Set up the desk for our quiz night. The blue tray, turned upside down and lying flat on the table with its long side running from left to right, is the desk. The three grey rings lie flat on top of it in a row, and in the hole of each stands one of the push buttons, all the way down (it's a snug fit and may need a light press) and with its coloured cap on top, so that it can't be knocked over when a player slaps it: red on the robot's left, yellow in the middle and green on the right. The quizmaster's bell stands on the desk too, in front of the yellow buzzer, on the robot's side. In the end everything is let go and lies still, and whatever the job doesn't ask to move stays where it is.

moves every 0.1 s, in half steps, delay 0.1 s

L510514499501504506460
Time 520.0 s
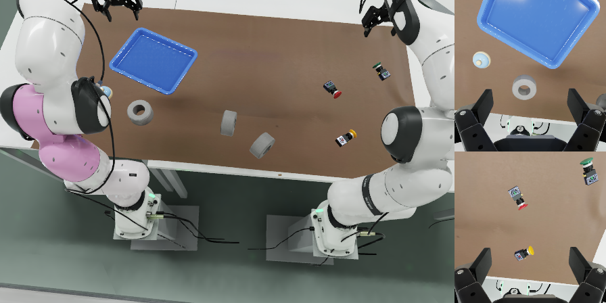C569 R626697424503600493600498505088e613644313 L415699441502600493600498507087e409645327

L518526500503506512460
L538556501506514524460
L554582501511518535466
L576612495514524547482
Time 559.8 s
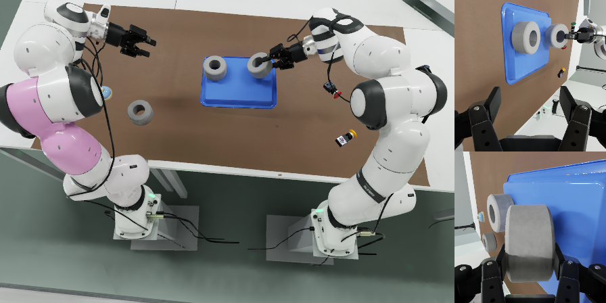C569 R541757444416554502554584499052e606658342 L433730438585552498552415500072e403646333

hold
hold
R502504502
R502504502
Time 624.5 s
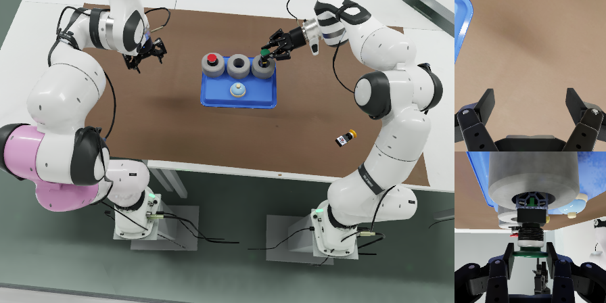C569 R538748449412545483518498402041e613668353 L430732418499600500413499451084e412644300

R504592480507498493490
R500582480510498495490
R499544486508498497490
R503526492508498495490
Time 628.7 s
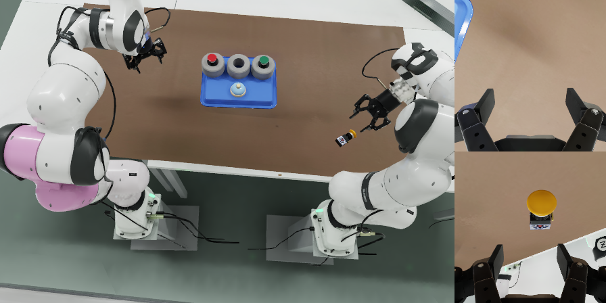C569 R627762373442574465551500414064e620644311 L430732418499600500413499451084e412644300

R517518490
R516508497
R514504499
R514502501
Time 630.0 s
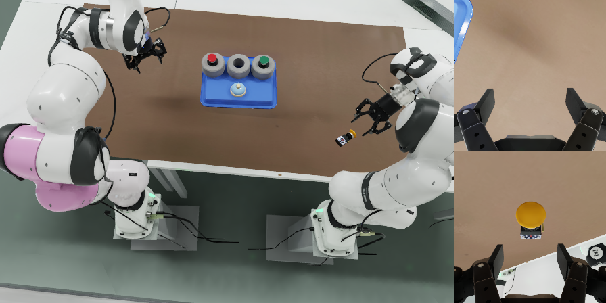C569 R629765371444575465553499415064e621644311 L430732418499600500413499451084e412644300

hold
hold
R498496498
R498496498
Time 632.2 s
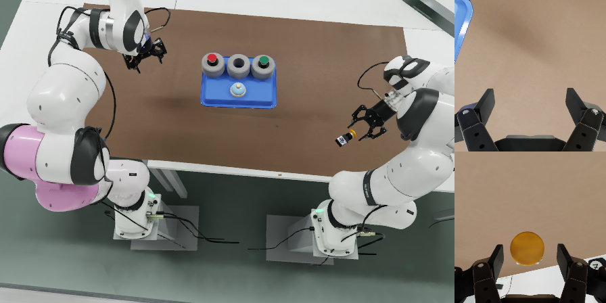C569 R631776371444573462555498416064e625647319 L430732418499600500413499451084e412644300

R490512505
R490512505
R490512505
R490510503
R490506501
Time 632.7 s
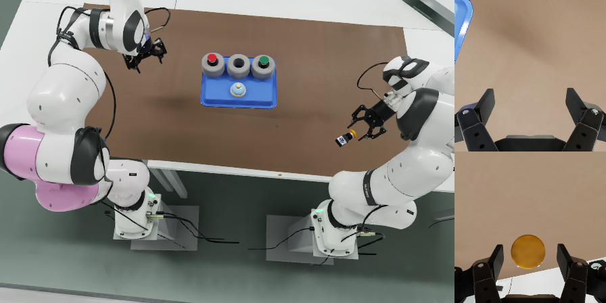C569 R631778371445574462555498416064e625647320 L430732418499600500413499451084e412644300

R492502503
R494500503
R496498502
hold
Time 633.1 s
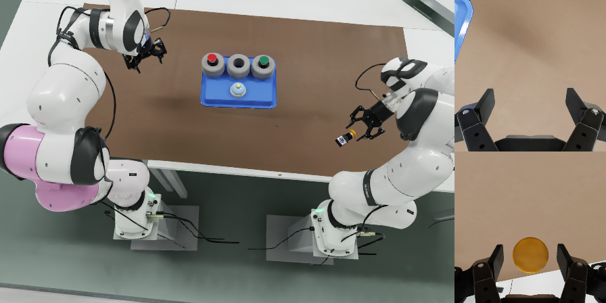C569 R630778371444574463554499416064e624647320 L430732418499600500413499451084e412644300

hold
hold
hold
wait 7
R500500500500500500460
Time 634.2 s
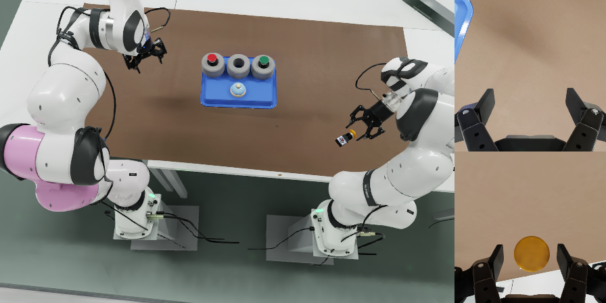C569 R629778371444575464554499416064e624647319 L430732418499600500413499451084e412644300

R502500500500500500460
R502502500500500500460
R502502500500500500460
R502502500500500500460
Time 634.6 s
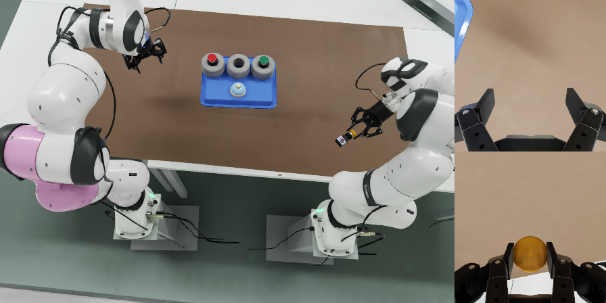C569 R629778371444575464554499416040e624647319 L430732418499600500413499451084e412644300

R502502500500500500460
R500482500500500502460
R500464500
R483430512511486505490
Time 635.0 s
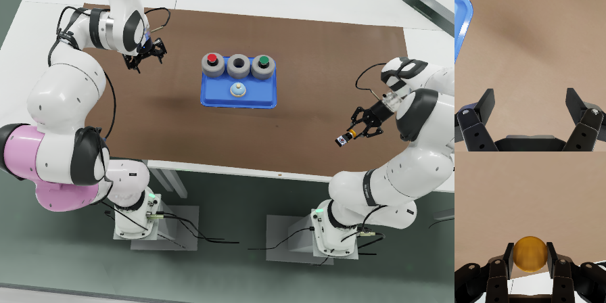C569 R629777372444575464554499416040e623646318 L430732418499600500413499451084e412644300

R464398521521476510490
R426394547540452520490
R398400566555434527490
R376416576563420530490
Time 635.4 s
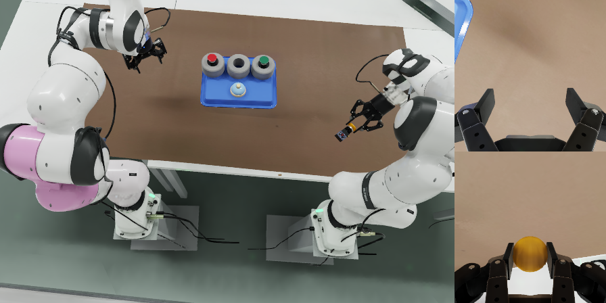C569 R623767376445576467565515426040e620644313 L430732418499600500413499451084e412644300

R371428578567414532490
R371434580567412534490
R377440586569412534490
R380442589571414534490
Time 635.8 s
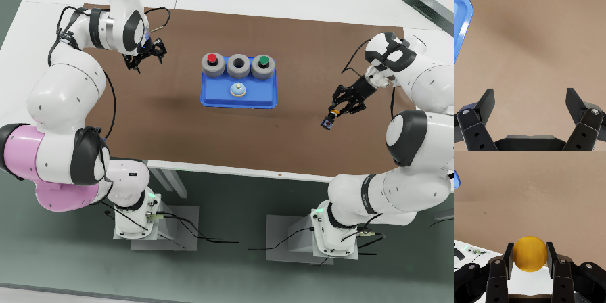C569 R600755388446579471584550479040e614643307 L430732418499600500413499451084e412644300

R380444591571414534490
R378448591571414534490
R376450592569412534490
R374456594569412534490
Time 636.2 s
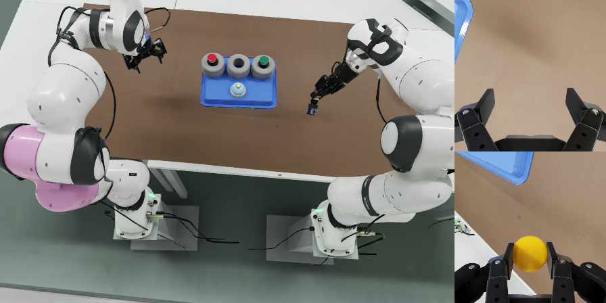C569 R584747399444580477573561531040e611643307 L430732418499600500413499451084e412644300

R370464598569412534490
R369472602567412534490
R369478602568412536490
R367482605566412536490
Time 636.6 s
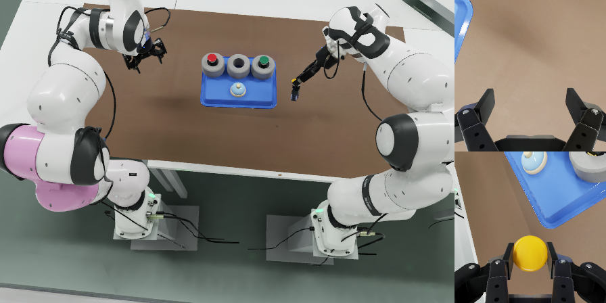C569 R562740411440578482533544584040e609644313 L430732418499600500413499451084e412644300

R367484607566412536490
R365486609566412536490
R363486609568412536490
R361488607568412536490
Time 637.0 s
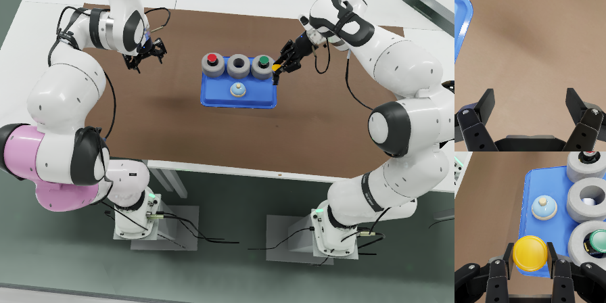C569 R545737422437575482490515598040e608647323 L430732418499600500413499451084e412644300

R361488607566412536490
R371494600559420535490
R382502597555426531490
R415532578540444522490
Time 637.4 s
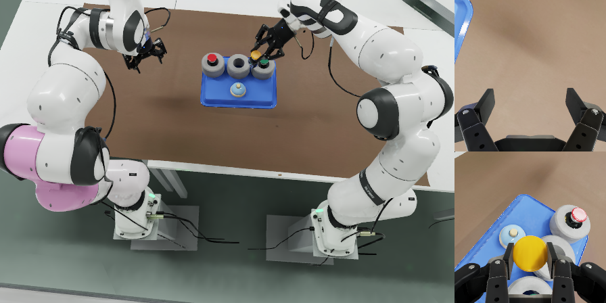C569 R526733434432571480450476583040e605654337 L430732418499600500413499451084e412644300

R441558562530458515490
R470564543515474507490
R487558529506486501490
R494538521502492500490
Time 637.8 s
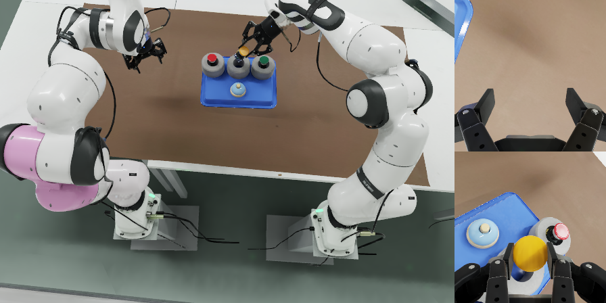C569 R517739441430568477438459567040e603662347 L430732418499600500413499451084e412644300

R497522516
R497512512
R497512512
R499514510
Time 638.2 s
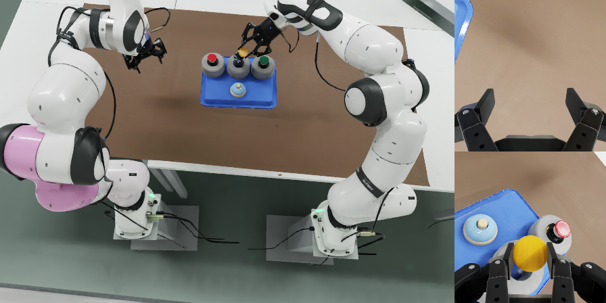C569 R516741442430567476437458565040e603664349 L430732418499600500413499451084e412644300

R499516510
R499514508
R497512506
R498506504
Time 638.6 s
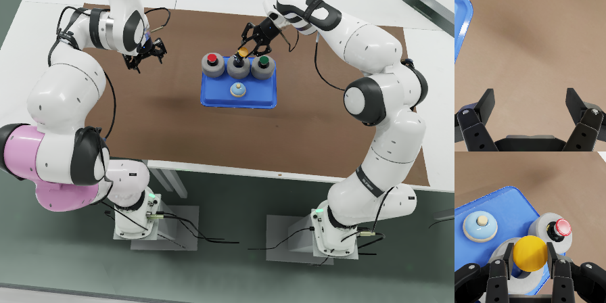C569 R516743443431568476436458564040e603665350 L430732418499600500413499451084e412644300

hold
R500496496
R501494494
R501494494
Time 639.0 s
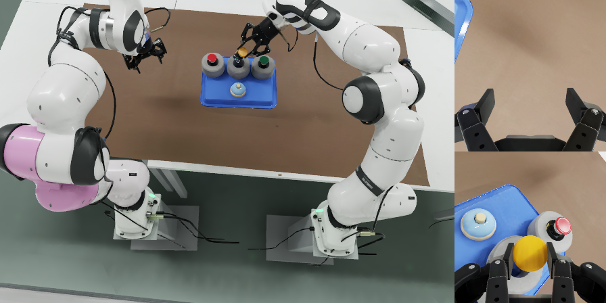C569 R516743444431568475436458564040e603667352 L430732418499600500413499451084e412644300

R502498496
R502498496
R502498496
R502498496
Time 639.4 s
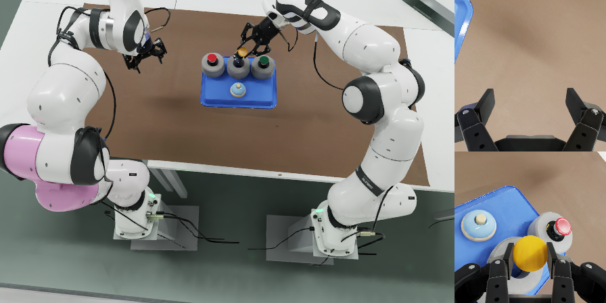C569 R516743444431568475436458564040e603667352 L430732418499600500413499451084e412644300

R502498496
R502498496
R504498498
R504498498
R504500496
R502502496
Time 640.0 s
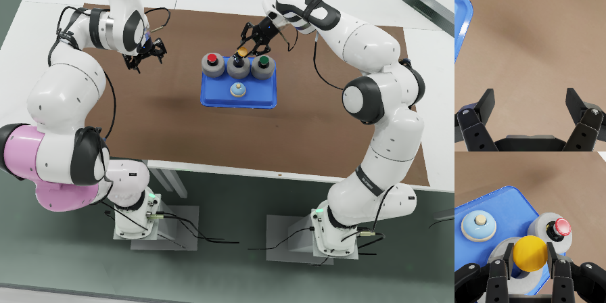C569 R516742444431568475436458564040e603667351 L430732418499600500413499451084e412644300

R502502498
R502504498
R502504498
R504510498
R504518500500502498490
R504522504
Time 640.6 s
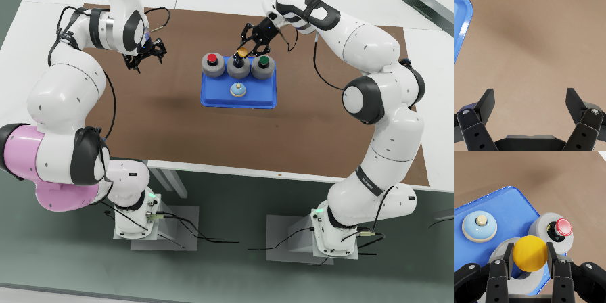C569 R516743443431568475436459565040e603666351 L430732418499600500413499451084e412644300

R505520506
R503522510
R501526512
R499524512
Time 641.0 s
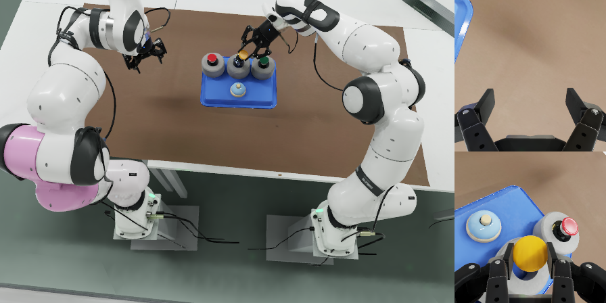C569 R517745442432568474435460565040e603666351 L430732418499600500413499451084e412644300

R499524512
R499522512
R503518508
R507514505
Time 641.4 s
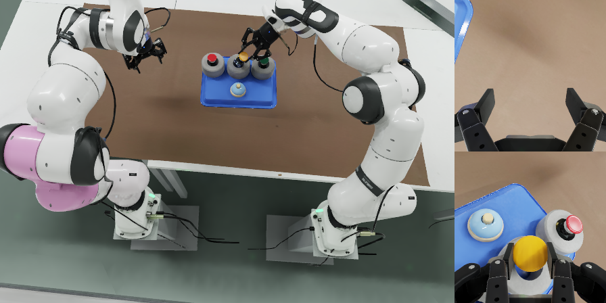C569 R517748442432569474436461566040e603666351 L430732418499600500413499451084e412644300

R508510501504502502490
R512508497502500500490
R514506495500500498490
R517504492498500496490
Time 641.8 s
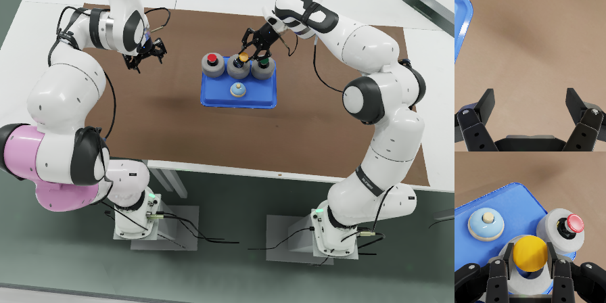C569 R517748442432569474436461566040e603666351 L430732418499600500413499451084e412644300

R514504495493500491490
R512506497487500487490
R504506504480500482490
R497508512478500478490
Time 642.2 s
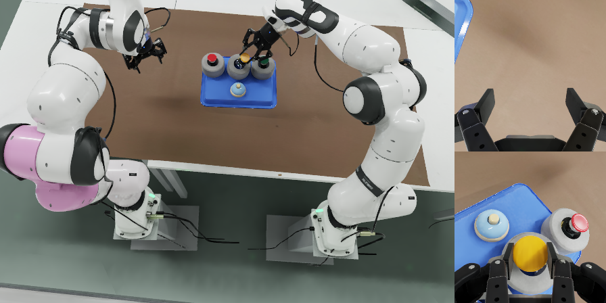C569 R519747440436571471434469568040e603667351 L430732418499600500413499451084e412644300

R484512526476500478490
R475518536474500478490
R477520538481500486490
R478524540483498490490
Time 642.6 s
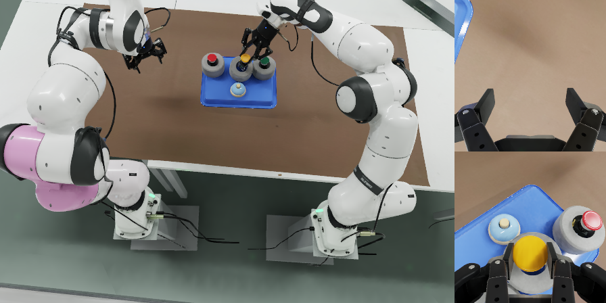C569 R519747440446575463431486571040e599672355 L430732418499600500413499451084e412644300

R479528538485498489490
R481530532487498491490
R481532530491500495490
R484536524494500499490
